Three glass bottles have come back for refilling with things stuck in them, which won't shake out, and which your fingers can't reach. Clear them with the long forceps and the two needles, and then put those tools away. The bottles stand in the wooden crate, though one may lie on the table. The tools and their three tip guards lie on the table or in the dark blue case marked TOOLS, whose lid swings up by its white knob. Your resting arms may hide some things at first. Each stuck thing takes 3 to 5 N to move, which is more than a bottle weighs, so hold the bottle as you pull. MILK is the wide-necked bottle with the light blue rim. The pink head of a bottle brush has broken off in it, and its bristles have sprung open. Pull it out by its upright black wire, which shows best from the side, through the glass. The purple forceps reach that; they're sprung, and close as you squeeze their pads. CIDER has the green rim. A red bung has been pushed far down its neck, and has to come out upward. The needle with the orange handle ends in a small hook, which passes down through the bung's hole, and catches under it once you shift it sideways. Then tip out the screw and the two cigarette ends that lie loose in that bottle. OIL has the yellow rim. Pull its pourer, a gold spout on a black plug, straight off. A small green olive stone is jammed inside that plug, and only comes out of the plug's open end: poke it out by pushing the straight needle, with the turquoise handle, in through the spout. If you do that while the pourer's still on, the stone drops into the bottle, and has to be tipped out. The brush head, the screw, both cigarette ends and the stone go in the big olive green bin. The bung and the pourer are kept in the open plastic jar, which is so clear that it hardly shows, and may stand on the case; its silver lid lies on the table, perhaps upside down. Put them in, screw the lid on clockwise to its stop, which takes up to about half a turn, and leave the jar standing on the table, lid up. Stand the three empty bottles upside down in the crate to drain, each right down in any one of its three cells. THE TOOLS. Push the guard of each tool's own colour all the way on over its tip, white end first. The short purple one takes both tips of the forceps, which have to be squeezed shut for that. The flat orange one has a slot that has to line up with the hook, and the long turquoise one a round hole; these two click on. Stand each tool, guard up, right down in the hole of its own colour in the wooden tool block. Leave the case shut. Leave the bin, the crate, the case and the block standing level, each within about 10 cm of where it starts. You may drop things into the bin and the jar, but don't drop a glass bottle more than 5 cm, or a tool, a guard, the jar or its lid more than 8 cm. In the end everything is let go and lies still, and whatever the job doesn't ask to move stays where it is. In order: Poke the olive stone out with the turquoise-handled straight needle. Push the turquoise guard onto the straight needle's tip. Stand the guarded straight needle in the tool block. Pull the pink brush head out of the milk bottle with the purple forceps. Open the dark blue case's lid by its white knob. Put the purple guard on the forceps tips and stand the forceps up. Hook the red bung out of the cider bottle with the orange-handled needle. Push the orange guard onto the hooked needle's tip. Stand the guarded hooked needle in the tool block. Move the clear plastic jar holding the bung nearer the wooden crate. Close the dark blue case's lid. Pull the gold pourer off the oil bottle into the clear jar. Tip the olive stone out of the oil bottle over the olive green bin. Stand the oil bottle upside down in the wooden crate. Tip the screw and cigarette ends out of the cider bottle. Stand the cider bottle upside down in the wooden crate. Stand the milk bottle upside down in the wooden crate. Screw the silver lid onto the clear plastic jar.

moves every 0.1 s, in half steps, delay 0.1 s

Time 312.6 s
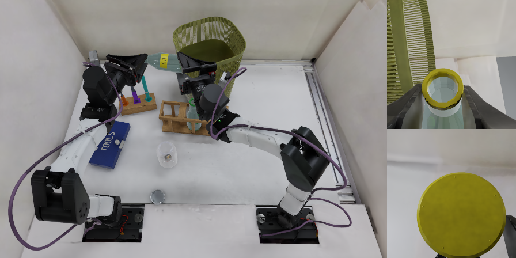C560 R489646397474481595487598516089 L459647401535496594509401492026

R484520518495490497500
R484518518495492497500
R485518519497492498500
R487518516497494498500
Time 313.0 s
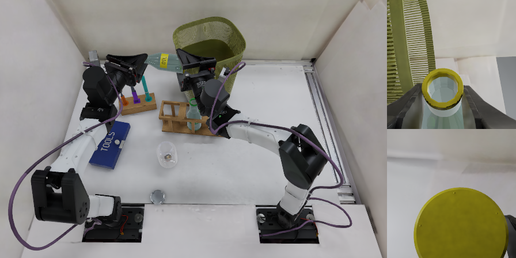C560 R488645399471481594487598516089 L459647401535496594509401492026

R491520511497496498500
R491518506
R492516502
R493514503
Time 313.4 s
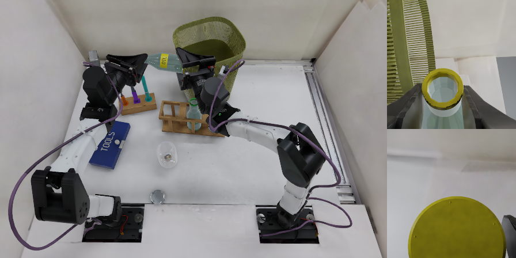C560 R488646400470481593487598515089 L459647401535496594509401492026

R493516503
R493514503
R494512501
R497506501
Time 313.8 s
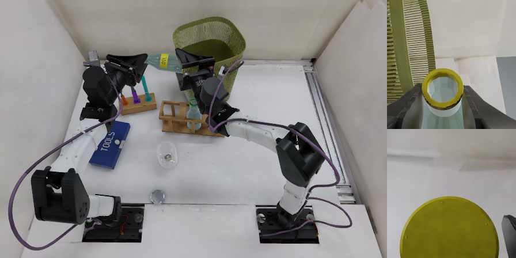C560 R487648400469483594488598514089 L459647401535496594509401492026

hold
hold
hold
R498498499500500500460
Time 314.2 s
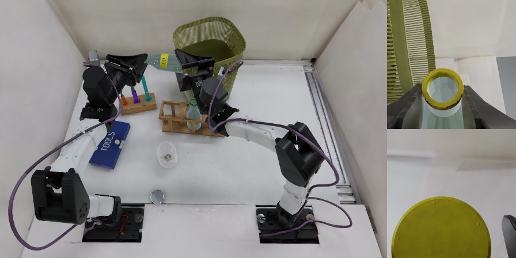C560 R487648400469483594488598514084 L459647401535496594509401492026

R500498500500500500460
R500498500500500500460
R501496498500500500484
R501496498500500500485
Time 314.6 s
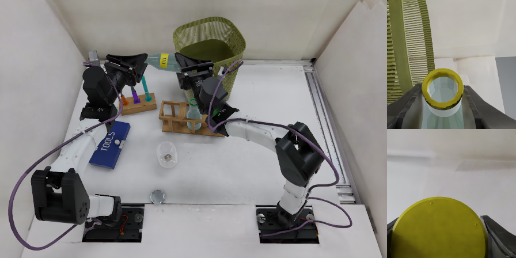C560 R487648400469484594488598513056 L459647401535496594509401493026

R501496498500500500485
hold
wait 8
L500502500500500500519
L500502500500500500519
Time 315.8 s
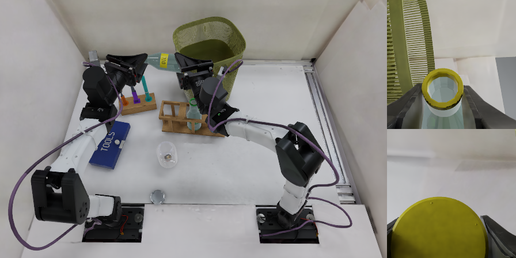C560 R487648401469484594488598513055 L459647401535496594509401493026

L500502500500500500518
R504488498504500505490 L500504500
R504486498504500505490 L500504500
R502486497504500505490 L500504500
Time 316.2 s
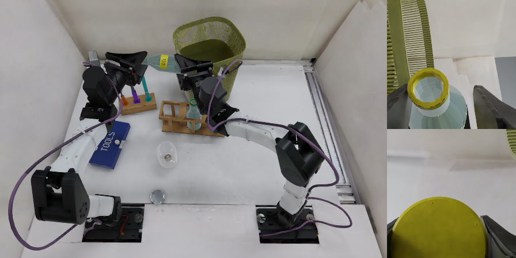C560 R487650401469486594490599512055 L459647401535495594509401492044

R502486497504500505490 L499504502
R502486497504500505490 L499504502
R504486498504500505490 L500504500
R503488499504500505490 L500504500
R503488499 L500506500
R501490498 L500506500
R501494498 L499506502
L499506502
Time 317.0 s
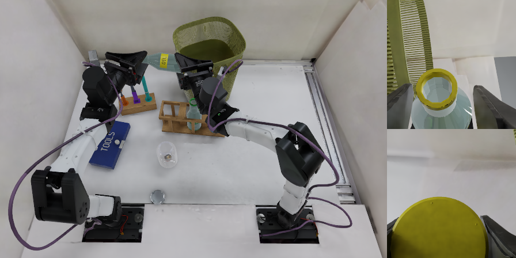C560 R487648401469484594488598513055 L459646401535495594509401492044

L500506500
L502506501
L502506501
L499506502
L500506500
L500506500
L502506501
L500506500
L500506500
L500506500
L500506500
L500504500
hold
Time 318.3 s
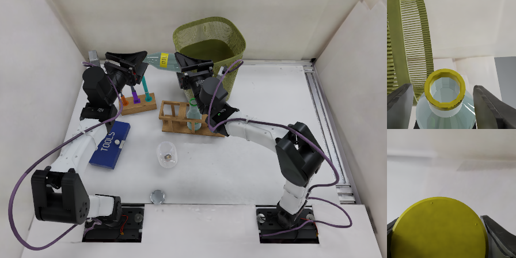C560 R487648400469483594488598513055 L459647401535495594509401492044

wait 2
R504502498 L497504498
R508502498 L492506495
R521508497499498497490 L489508483497500501500
R537506495 L488504471
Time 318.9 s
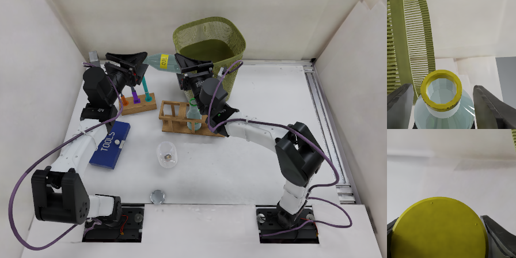C560 R488651400468486594490599512055 L459650400535498594509401494044

R549490491496500495490 L483502449497502501500
R555466485495500497490 L478496431
R555442485496498495490 L480504420497506512500
R553436484494494494490 L483518420492508523500
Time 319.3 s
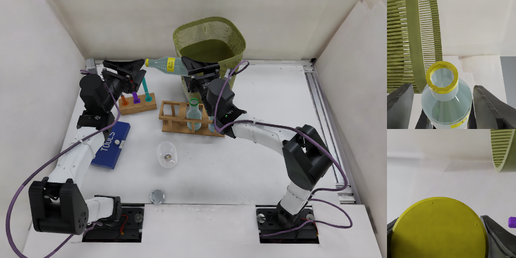C560 R494648399468488594491599510055 L456650393534499594509401496044

R554450502492492490490 L486534422489512538500
R553466518489492488490 L488552423484514550500
R553474537489490488490 L488566423481516559500
R551470543490488489490 L487572420479518565500
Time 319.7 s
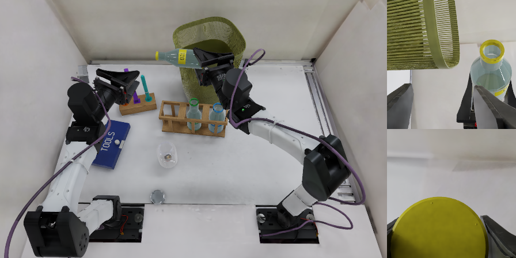C560 R504642400465491593495600507055 L453654382536509593527404499044

R555466548494486491490 L487566417481520569500
R556464550495484492490 L486552415485524571500
R557466556497484493490 L485534416491526573500
R556476565495484492490 L481528419494528572500
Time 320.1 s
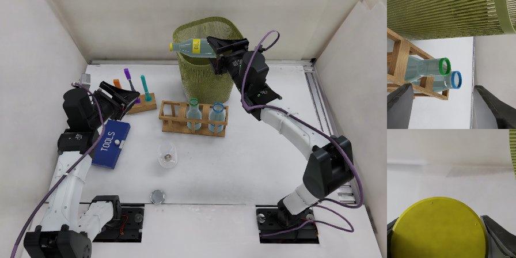C560 R516636408462494592497600505055 L450664371538531587555417506044

R552494574494484491490 L482530421494530572500
R551514583490484489490 L481532423492530571500
R551526586489486491490 L480532425490532570500
R553526584489486491490 L475530424490532570500
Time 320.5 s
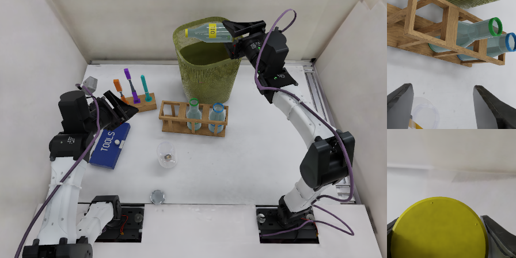C560 R527633420457495590499600505055 L448670361536547580578438502044

R551520579493484493490 L474534423488534571500
R549516575495482492490 L472536422486536572500
R548516569497482493490 L466536423483536570500
R545520567497482493490 L463534426484536568500
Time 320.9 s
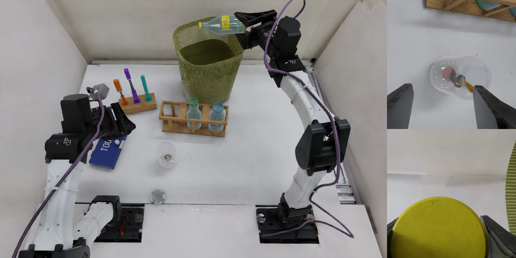C560 R537633431452497588500600503055 L445677350531564570593464491044

R541528562497484493490 L461528432483534563500
R536532559497484493490 L463526436483534558500
R528536552499488494490 L467518445486530551500
R524536547499488494490 L468512453488526545500
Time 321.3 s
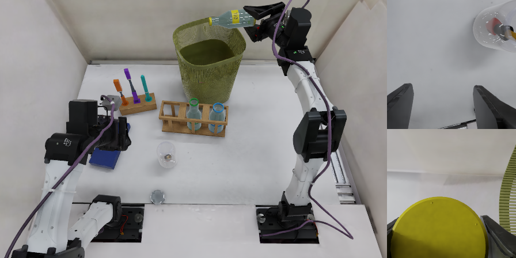C560 R544635440447498585500600503055 L441683341523578559597488478044

R515528531499492494490 L475502469494518532500
R507518522501496496490 L482492484499512521500
R504512512 L488486492502506511500
R501508510 L492482497503504507500
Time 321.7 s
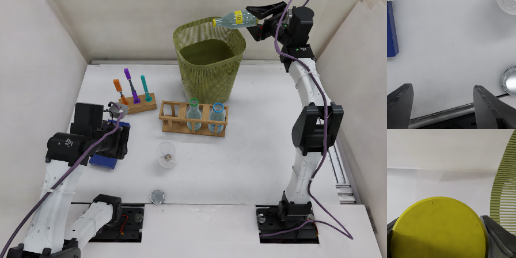C560 R546638443444498583501600502055 L438685337518583553596498472044

R502508511 L496482499504504505500
R502508511 L498482499505504503500
R502506511 L499484502
R502508511 L500490500
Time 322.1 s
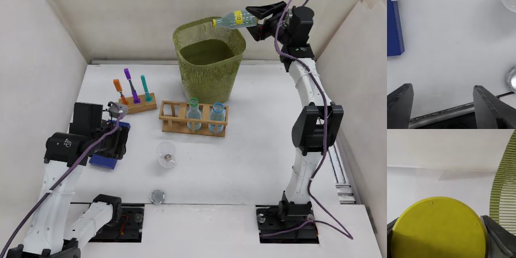C560 R546638443444498583502600504055 L438683337517582555596500470044

R502510508 L501496498
R503512507
R502508504
hold
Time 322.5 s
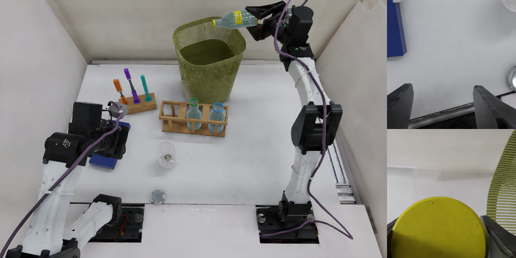C560 R546639444444499583502600503055 L438683337517582555595500470044

hold
hold
hold
hold
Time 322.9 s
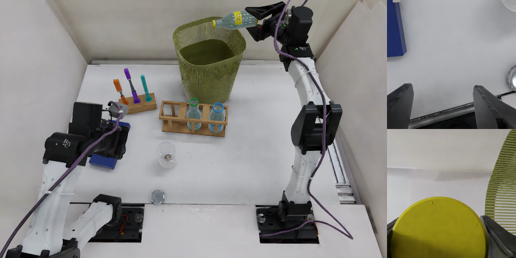C560 R546639444444499583502600502055 L438683337517582555595500470044

hold
hold
hold
hold
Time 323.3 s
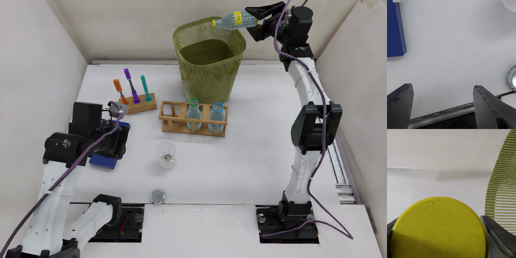C560 R546639444444499583502600502055 L438683337517582555595500470044

hold
hold
hold
hold
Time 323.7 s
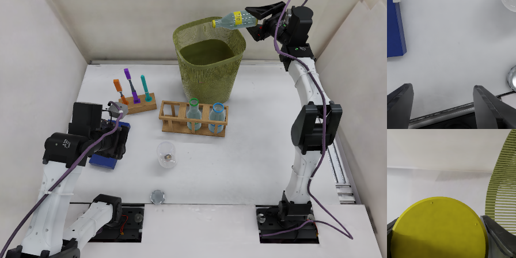C560 R546639444444499583502600503055 L438683337517582555595501470044

hold
hold
hold
hold
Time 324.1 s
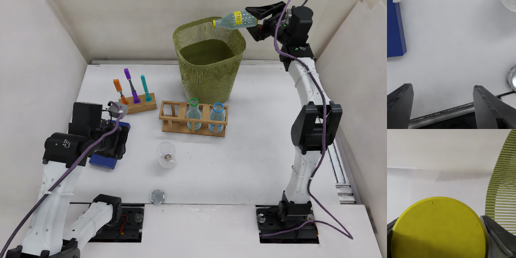C560 R546639444444499583502600503055 L438683337517582555595501470044

hold
hold
hold
hold
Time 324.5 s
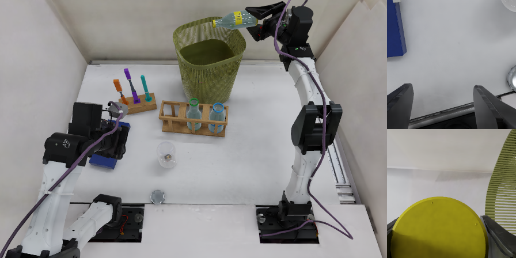C560 R546639444444499583502600503055 L438683337517582555595501470044

hold
hold
hold
hold
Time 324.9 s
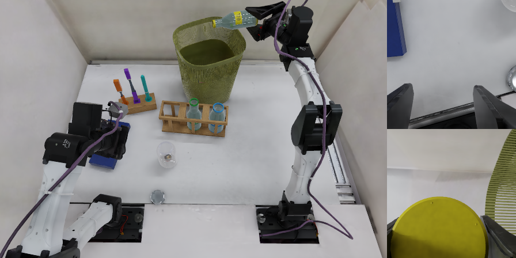C560 R546639444444499583503600503055 L438683337517582555595500470044

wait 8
R497496498504500493490
R495492497510500485490
R488482490523502460490
R479478484534506436490
R467478474543512416490
R457478463544518402490
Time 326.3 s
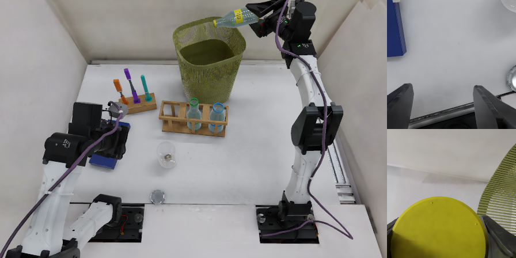C560 R546634444447498585523596517055 L438683337517582555595500470044

R439478451542520399490
R433460435543522397490
R434442429542526399490
R440436430543530401490
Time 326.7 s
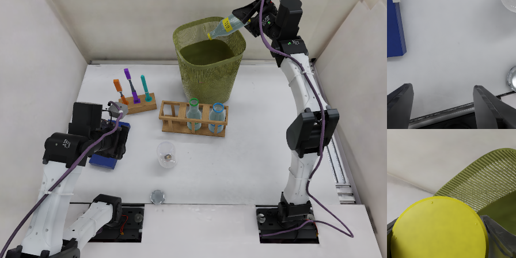C560 R534635439454507589564571528055 L438683337517582555595500470044

R442444439538534401490
R442462446534538400490
R446480458524540404490
R450496467519542405490
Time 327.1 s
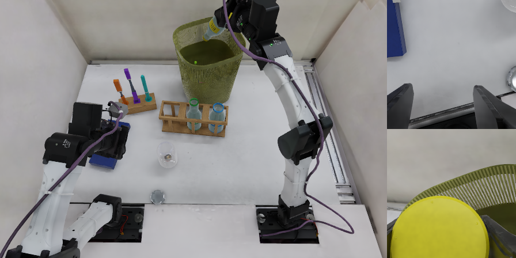C560 R520625429468505595590532529055 L438683337517582555595500470044

R476516489510534430490
R500546507498526448490
R548564522483508489490
R585552531480492527490
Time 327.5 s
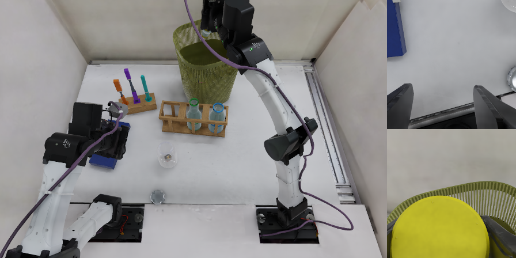C560 R514623427479504598597508521055 L438683337517582555595500470044

R542536516488498507490
R483496486503508478490
R440452464516504472490
R417464458512494477490
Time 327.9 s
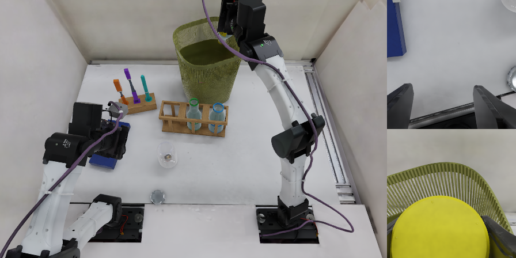C560 R522626431486507599599509514055 L438683337517582555595500470044

R456514479499496483490
R505534508494504484490
R521534516493508486490
R510534511493504488490
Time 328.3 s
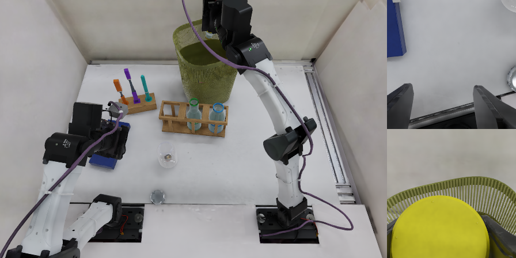C560 R516623427483504598598505517055 L438683337517582555595500470044

R497534505492500490490
R491528503494498494490
R490516501
R493506500
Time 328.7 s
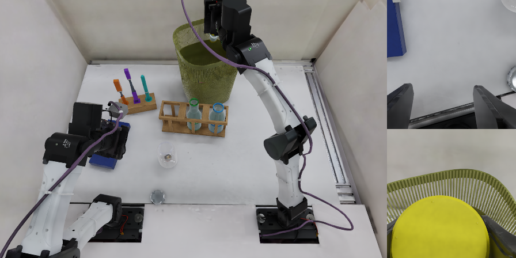C560 R517628428484508598599501516055 L438683337517582555595500470044

R494498498
hold
R498496499
R498496499
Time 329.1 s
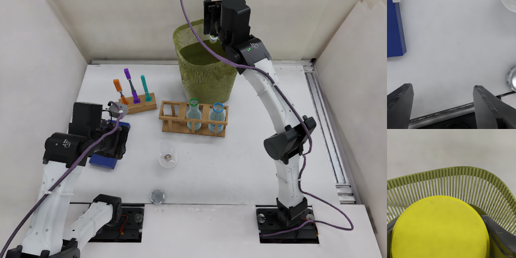C560 R517628428484509598599501516055 L438683337517582555595500470044

R498496499
R498492499
R500490500
R500490500
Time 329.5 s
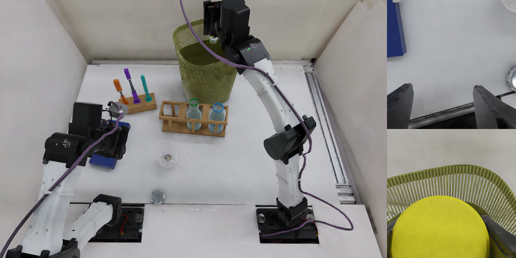C560 R516629428484509598599500516055 L438683337517582555595500470044

R498490499
R498490499
R498490499
R501490498
R501490498
R501492498
R501492498
R501494498
R501496498
